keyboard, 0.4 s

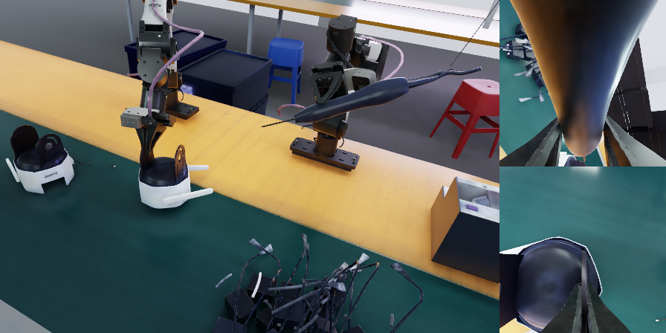R -208 453 673, -9 84 -54, -99 -1 15, 3. L 174 305 645, -30 25 -92, -40 -91 -12, 35. Camera 580, 4 58 81, 100 -7 0

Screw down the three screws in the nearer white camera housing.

R> d7 r31 i4 e3 l8 x3 L> x35
